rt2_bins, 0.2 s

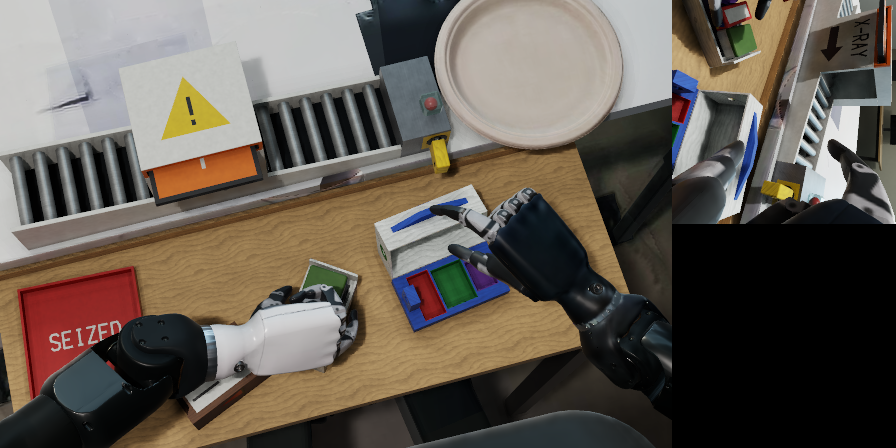R 437 -94 79, 48 74 -47, 42 28 86, 58, tips -17 73 179, -18 148 188, -23 86 125, -40 84 125, -57 84 117. L 408 43 -7, 56 -32 -76, -49 -87 0, 68, tips 21 80 170, 21 166 174, 26 105 118, 46 107 114, 62 108 107. Camera 123 74 1121, 31 -5 -95, -17 -99 0

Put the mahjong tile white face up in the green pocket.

0 128 128 128 128 128 128 97 128 128 128 128 128 128 128 128 128 128 128 128 128 128 128 127 127 127 129 128 126 78 128 128 128 128 128 128 128 128 128 128 128 128 128 128 128
